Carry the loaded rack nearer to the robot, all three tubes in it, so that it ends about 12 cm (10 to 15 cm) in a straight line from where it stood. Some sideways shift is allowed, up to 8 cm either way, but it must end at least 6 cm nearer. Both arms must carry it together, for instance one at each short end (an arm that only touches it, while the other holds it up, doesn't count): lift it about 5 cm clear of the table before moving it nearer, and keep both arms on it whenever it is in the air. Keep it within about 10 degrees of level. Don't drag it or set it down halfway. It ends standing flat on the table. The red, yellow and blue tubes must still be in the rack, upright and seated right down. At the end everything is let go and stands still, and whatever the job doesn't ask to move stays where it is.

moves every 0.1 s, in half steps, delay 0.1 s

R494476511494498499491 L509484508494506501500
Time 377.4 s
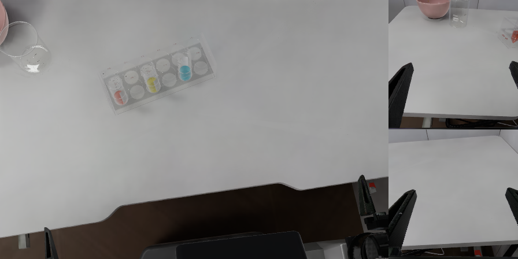C575 R583701285489506599599503511094 L419701259483504598598494518095

R488452522488496498491 L520464513491514505500
R483444542484496497485 L522458524487518506500
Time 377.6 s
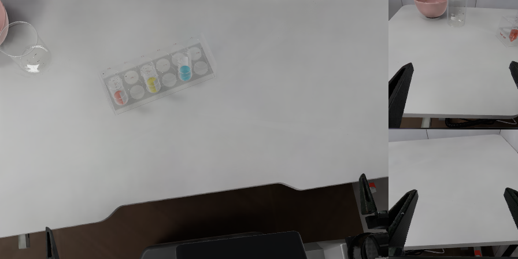C575 R583698286488509599599503511089 L420700259486506599599495515095

R479452555484494497489 L521464534483518505500
R482462562482496497494 L524470538481520505500
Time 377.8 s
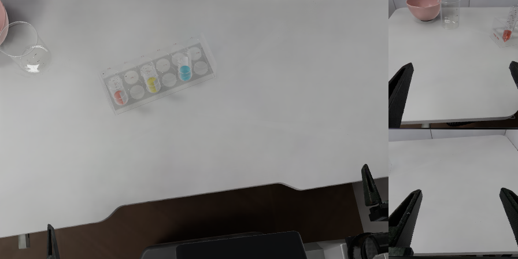C575 R581694289486512598599503514082 L421696261489507599599497511095

R488478538488498498500 L514484527486512502500
R485490544490498498490 L511490530488510502500
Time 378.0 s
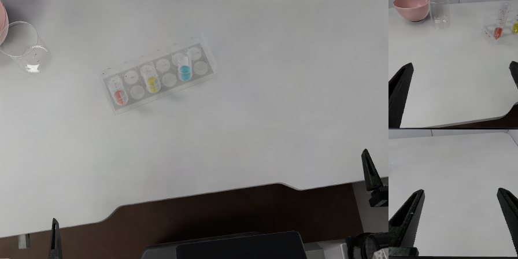C575 R579689296485519597599502515076 L424693265497514599600500503095

R478494557490496498490 L518486537487516504500
R466502571484490499495 L517482545485516506500
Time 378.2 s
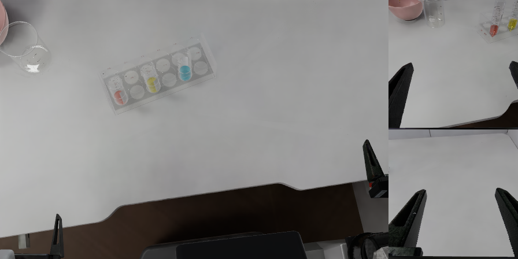C575 R578688300485521597599502515070 L426692267502517599600501498095

R486500548490498498500 L509492532488510502500
R482506546492498499490 L515498535488514502500
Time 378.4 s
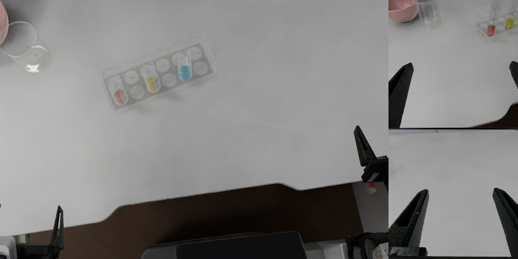C575 R575688306482526595598503518067 L427691271505521598600503494095

R471510554492496499490 L519498542487520504500
R461518566488496498494 L522496550485522504500
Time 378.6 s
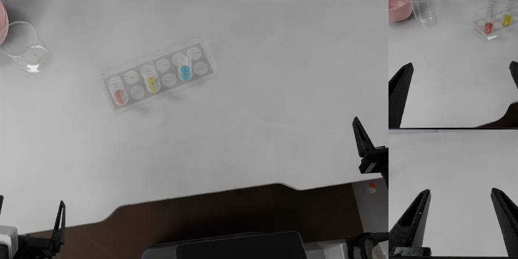C575 R574688310482527595598502519061 L428690273510524596599504489095

R473516542490496498500 L508500538488510502500
R466516535492496499490 L510504538489512502500
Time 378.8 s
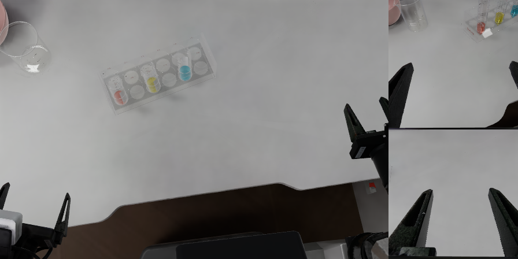C575 R570690316481531593598502519058 L430690277515529595598505483095

R455516539494498499490 L517504545489520504500
R441524549490494498494 L517504556485520504500
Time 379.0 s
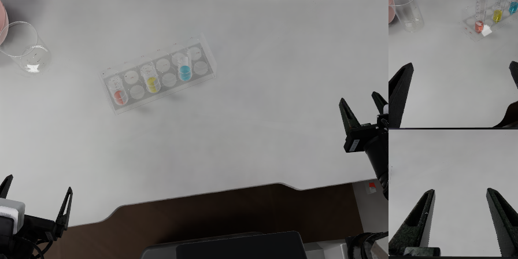C575 R568691319481532593598502520051 L431690280520531593597506478095

R460518532492496499500 L508506540488510502500
R459516528496498499490 L509512542488514502500
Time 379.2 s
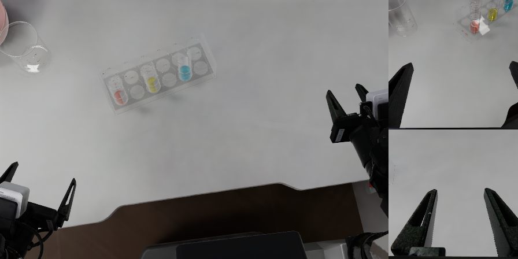C575 R563692323479535591598502521048 L432690284523534591596506473095

R445518527496498499490 L516512549489520504500
R430528533492496497494 L514512561487520504500
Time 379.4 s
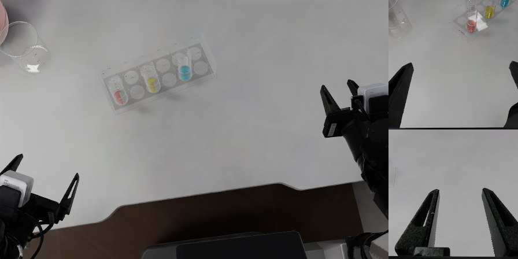C575 R559694326479536591598503521042 L434691288528538588594507467095

R454520521494496497500 L509512542489512502500
R453518517496498499490 L509518544488514502500
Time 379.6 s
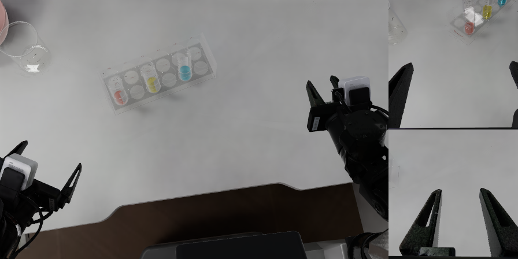C575 R553697329479539590597502522039 L435692293532541585592507462095

R442518517498500500490 L516518551487520504500
R424528520496496497494 L514522563485520504500
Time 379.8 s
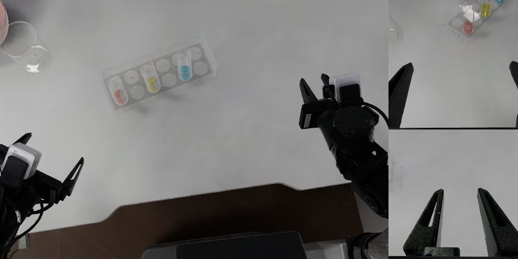C575 R549697330479539590598502522032 L436693297536544582590507457095

R449522512 L511522542488514500500
R450520510 L511526544488514500500
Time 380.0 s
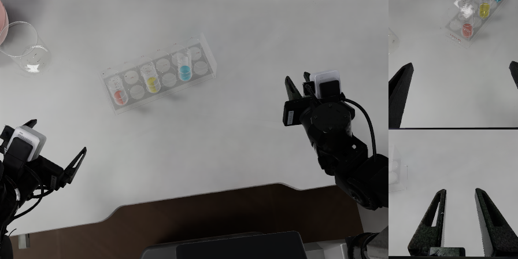C575 R544700332479540589597501522029 L436694301539547579587508452095

R441520511498500500500 L514528553489520502500
R423530510 L516532565487522504500
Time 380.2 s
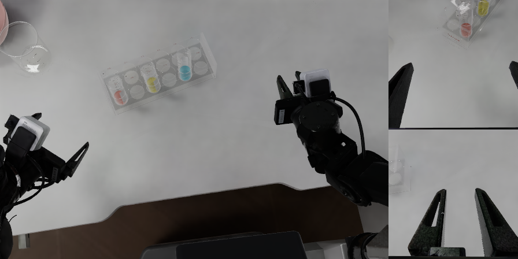C575 R539701333479540589597501523029 L437696305544550575584506447095

R450522506 L511530544488514502500
R451524502496498497500 L511532544488514500500
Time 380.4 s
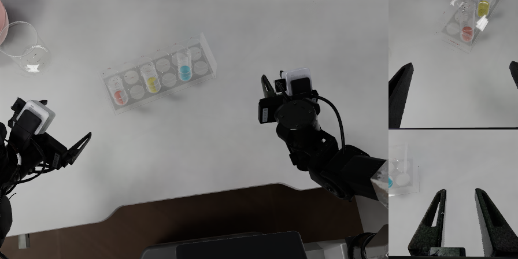C575 R534703334479541589597501523029 L438697310547552572581507442095

R440524504 L516536551489520502500
R429530502 L515538559489520502500
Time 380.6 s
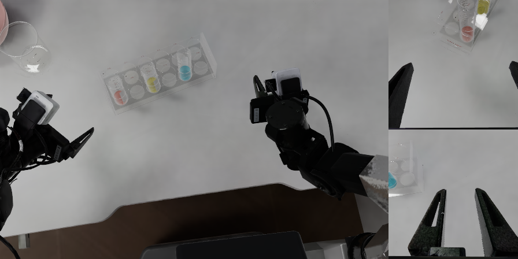C575 R528705334479542588597501523029 L439700314550555567578505437095

R451528500 L512536540488514500500
R462522500 L511532534490512500500
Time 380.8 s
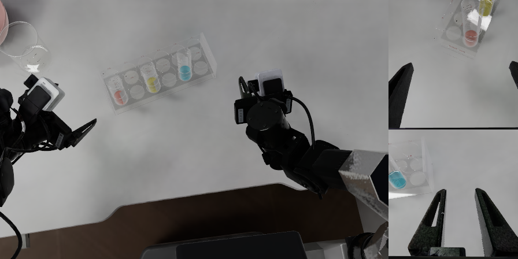C575 R523708335479542588597501523029 L440702318553557563574505433095

R465518502498500500500 L511526530494512501500
R465518502 L511522530496510499500
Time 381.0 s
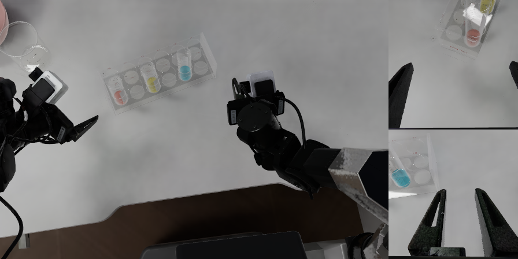C575 R519710335479543588597501523029 L441706322555559559571503430095

R471516501 L510522524494510499500
R478516500 L509518520496508499500
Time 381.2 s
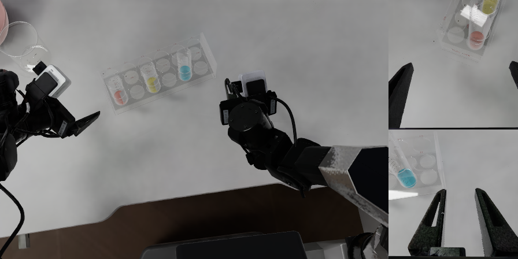C575 R516711335478543588597501524029 L441708324557560556569502428095

R482514499 L509512518496506499500
R484510499 L508510513498506500500
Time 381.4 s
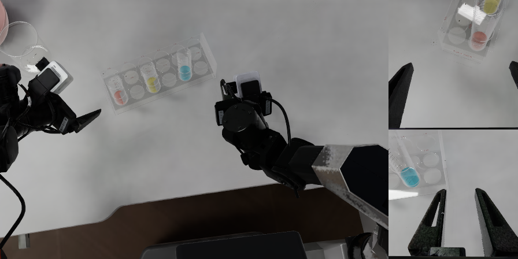C575 R514713335478544587597500524029 L441709326558561554568501427095

R484508501 L508506513500508500500
R484508501 L508508513498506500500
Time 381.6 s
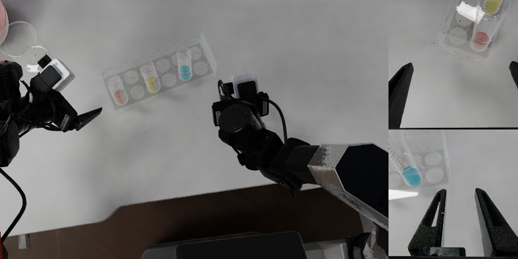C575 R513713335478544587597500524029 L442710327559562553567501425095

R484510499498500498500 L508506513498506500500
R488506500 L509504510
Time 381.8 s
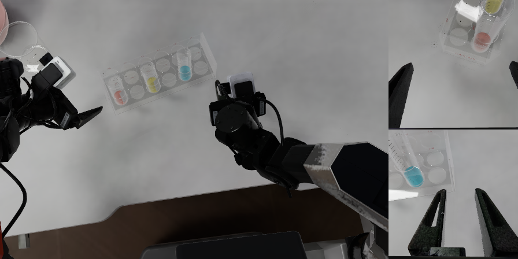C575 R511714335478544587597500524029 L442711328559562551565500424095

R494504499 L507500505
L506498501
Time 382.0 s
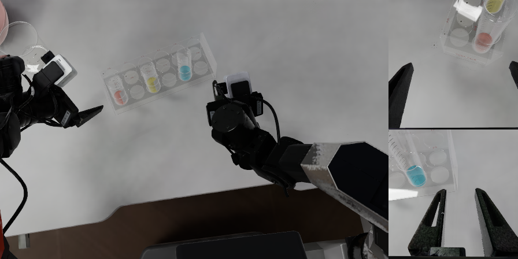C575 R510714335478544587597500524029 L442712329559563550565500424095

L506496501
L506496501
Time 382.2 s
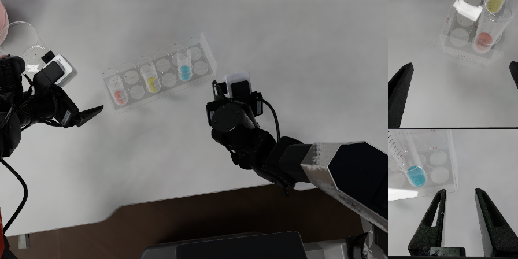C575 R510714335478544587597500524029 L442712329560563550565499424095

L506494501
L504496501
L502496502
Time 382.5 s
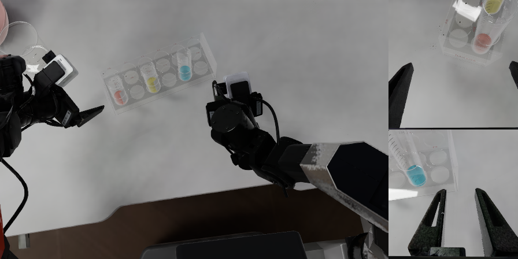C575 R510714335479544587597500524029 L443712329560562550564499423095

hold
hold
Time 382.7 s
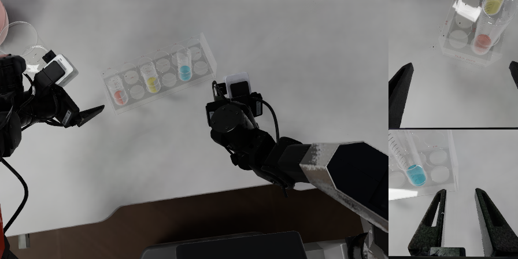C575 R510715335479544587597500524029 L443712329560562550564500423095

hold
hold
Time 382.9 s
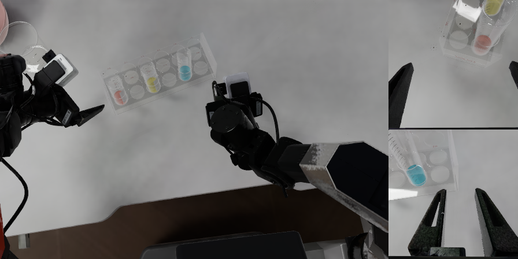C575 R510715335479544587597500524029 L443711329560562550564500423095

R499508508502496500500 L508508501497510504500
R496516513502492500500 L516514503497520508500
R497526520502490500500 L521522508492524509500
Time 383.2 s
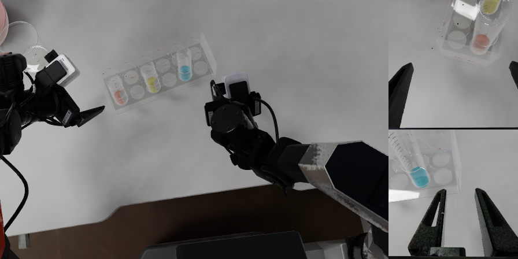C575 R509715336476543587596500526029 L444712329561563547560501420095

R502528527502488500500 L521528508490528509500
R501524529502486500500 L521528510490530509500
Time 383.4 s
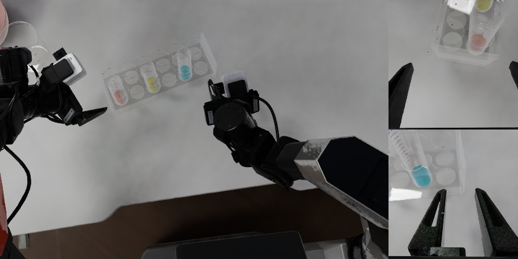C575 R508716337473542587596501529029 L445712329562566542555502416095

R501522531504486501500 L519530509488528510500
R497518530502492500500 L520532511491516507500
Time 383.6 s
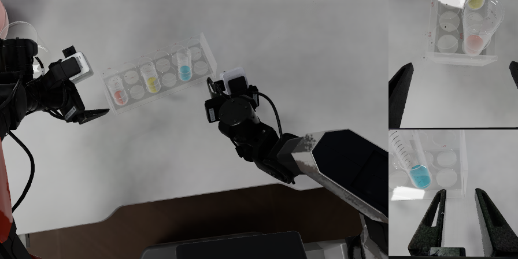C575 R507719339468542585594501535029 L447714330564568534545502411095

R499518528 L520534511494504501500
R496512524 L517530507
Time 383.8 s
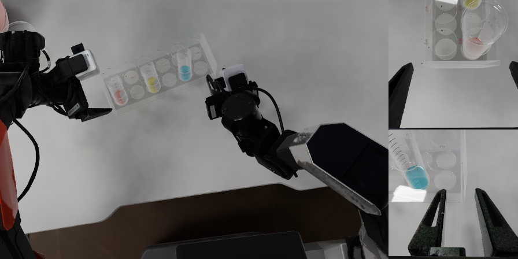C575 R507721342465541584592500539029 L449716331565571528538501408095

R496506522 L514522502
R500502514 L508514501
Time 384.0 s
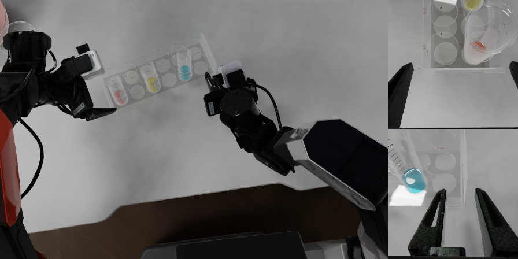C575 R506722344465541584592501539029 L451719332565571527538500407095

R500502514 L506512501
R498504514 L508514503
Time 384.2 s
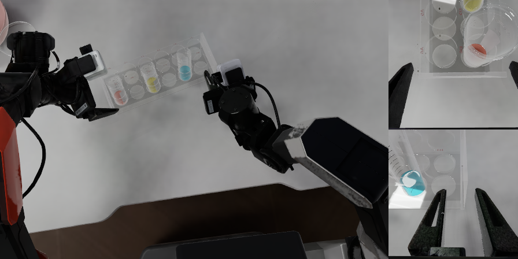C575 R506722345465541584592501539029 L452719332565571527538500407095

R499506516 L510516504
R499508518 L510516502
